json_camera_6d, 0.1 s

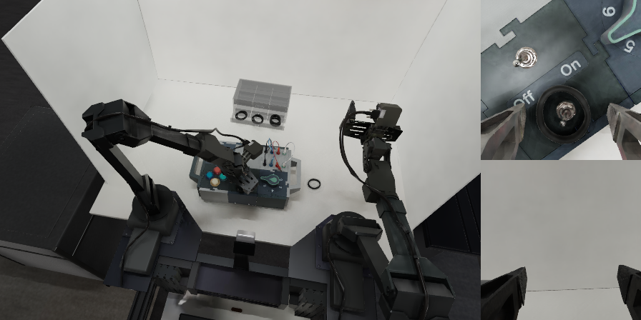R 354 -146 827, 12 -81 58, 99 13 -2, 67. L 8 76 988, 23 38 89, 70 58 -43, 61. Camera 976, 0 -56 -83
{"right": {"position": [0.354, -0.146, 0.827], "rotation": [0.063, -0.576, -0.815, 0.991, 0.133, -0.017], "gripper": 0.067}, "left": {"position": [0.008, 0.076, 0.988], "rotation": [0.679, -0.721, 0.135, 0.697, 0.577, -0.426], "gripper": 0.061}}

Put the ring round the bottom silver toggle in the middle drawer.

{"right": {"position": [0.354, -0.146, 0.827], "rotation": [0.063, -0.575, -0.816, 0.991, 0.132, -0.017], "gripper": 0.067}, "left": {"position": [0.002, 0.088, 1.004], "rotation": [0.690, -0.704, 0.167, 0.699, 0.589, -0.406], "gripper": 0.061}}
